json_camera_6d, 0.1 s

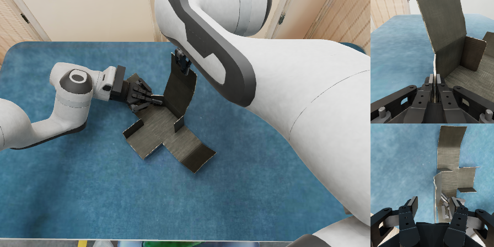R 22 -155 693, -14 44 89, -73 56 -39, 51. L -99 -80 924, 92 22 33, -9 92 -38, 3. Camera 870, -2 -38 -93
{"right": {"position": [0.022, -0.155, 0.693], "rotation": [0.666, 0.706, -0.241, -0.732, 0.556, -0.394], "gripper": 0.051}, "left": {"position": [-0.099, -0.080, 0.924], "rotation": [0.388, -0.317, -0.866, -0.089, 0.922, -0.377], "gripper": 0.003}}

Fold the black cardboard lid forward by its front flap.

{"right": {"position": [0.015, -0.143, 0.713], "rotation": [0.666, 0.710, -0.231, -0.731, 0.556, -0.396], "gripper": 0.040}, "left": {"position": [-0.099, -0.080, 0.924], "rotation": [0.389, -0.316, -0.865, -0.089, 0.922, -0.377], "gripper": 0.000}}
